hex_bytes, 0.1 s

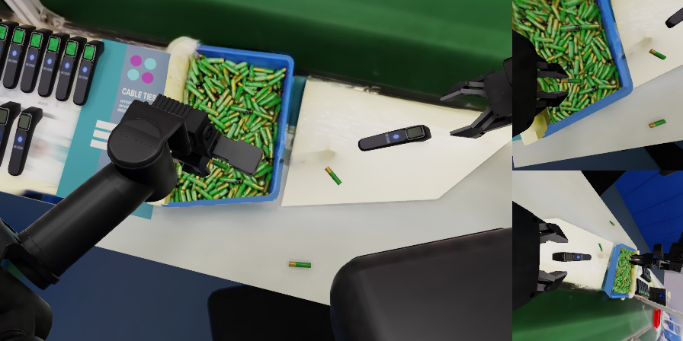R 367 815 294, -71 70 -13, -18 0 98, 61. L -97 877 221, 10 99 -4, -40 0 -91, 28. Camera 941, 0 97 23, 100 0 0

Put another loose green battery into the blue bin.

8008008008008008006BB80D7F47BE7F7800804B7B
